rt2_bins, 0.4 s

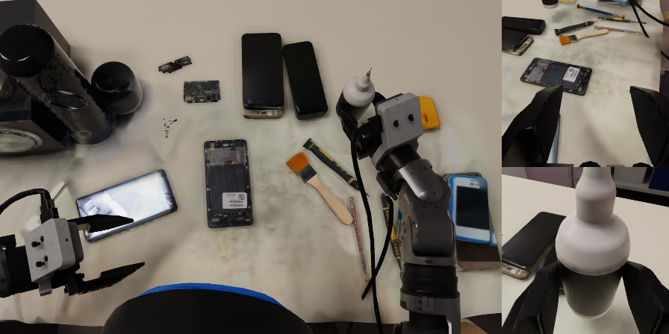R 378 -147 96, 85 43 -29, 45 -89 0, 44. L 150 139 153, 33 -85 -42, -93 -37 2, 50. Camera 105 -10 703, 27 2 -96, 7 -100 0

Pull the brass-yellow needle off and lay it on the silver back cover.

0 126 128 132 128 128 128 254 127 125 127 128 128 125 101
